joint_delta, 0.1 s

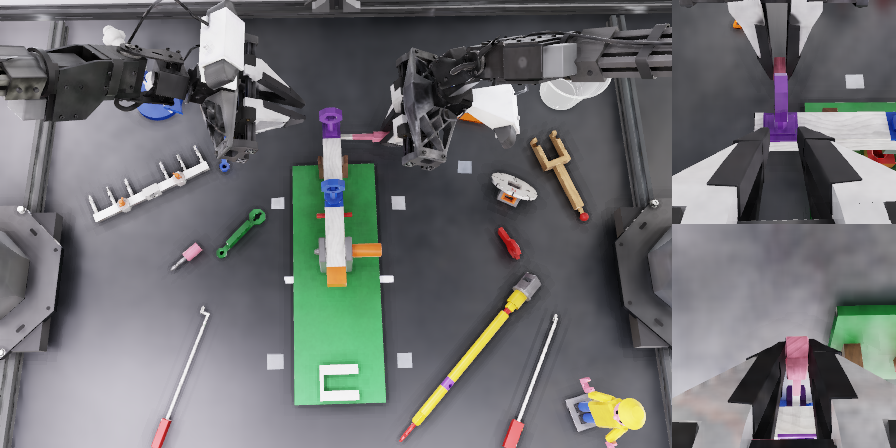R joints -35 16 28 37 27 114, 196 -67 47, -1 49 -87, -100 -1 0, 11. L joints 38 7 39 -107 33 131, 192 52 126, 2 -87 -49, -100 -3 0, 16. Camera -156 -7 800, 29 1 -96, -1 -100 -1

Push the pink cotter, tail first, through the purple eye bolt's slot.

R507511481490505514489 L500500500500500500501
